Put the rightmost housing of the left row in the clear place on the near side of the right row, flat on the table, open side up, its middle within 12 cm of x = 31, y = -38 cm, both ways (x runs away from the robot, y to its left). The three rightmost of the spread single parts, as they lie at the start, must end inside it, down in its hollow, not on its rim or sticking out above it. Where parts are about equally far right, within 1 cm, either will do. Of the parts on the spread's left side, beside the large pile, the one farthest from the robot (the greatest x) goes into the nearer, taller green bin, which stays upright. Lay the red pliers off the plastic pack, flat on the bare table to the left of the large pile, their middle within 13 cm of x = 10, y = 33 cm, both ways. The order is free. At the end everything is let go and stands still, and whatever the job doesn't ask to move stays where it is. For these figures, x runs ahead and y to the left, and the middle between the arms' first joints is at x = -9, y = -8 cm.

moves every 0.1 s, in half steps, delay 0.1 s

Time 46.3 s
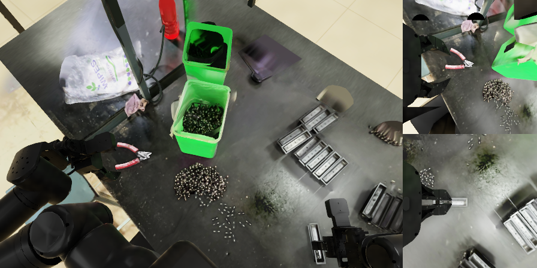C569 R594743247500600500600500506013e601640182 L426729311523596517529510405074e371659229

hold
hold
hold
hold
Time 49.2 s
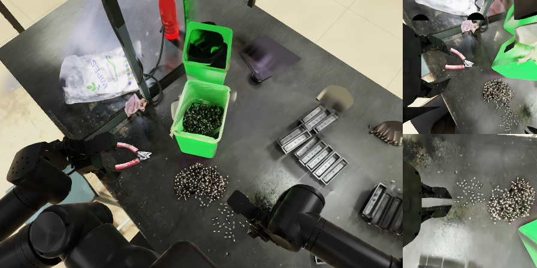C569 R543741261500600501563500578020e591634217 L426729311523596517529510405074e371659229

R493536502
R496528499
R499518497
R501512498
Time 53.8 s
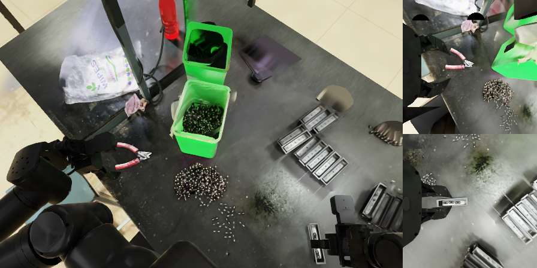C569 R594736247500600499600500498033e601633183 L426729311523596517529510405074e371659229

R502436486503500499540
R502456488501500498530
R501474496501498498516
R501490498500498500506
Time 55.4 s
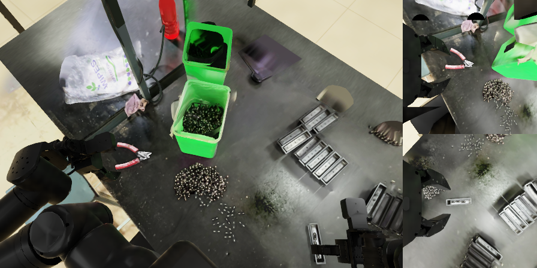C569 R594725244501600500600499499080e601628178 L426729311523596517529510405074e371659229

hold
hold
hold
hold
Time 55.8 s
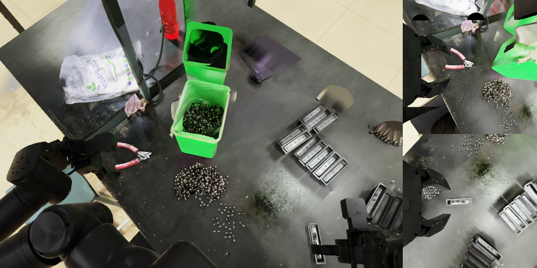C569 R594725244501600500600499499080e601628178 L426729311523596517529510405074e371659229

done
